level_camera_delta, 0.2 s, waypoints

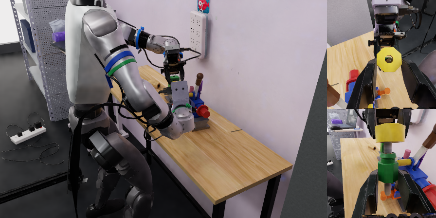R 48 447 878, -7 9 99, 99 -10 8, 26. L 43 395 903, 11 40 -91, -99 10 -8, 33. Camera 585, 0 48 88, 100 0 0

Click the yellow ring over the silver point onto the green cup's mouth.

R500500500500500500474 L500511498501500501467
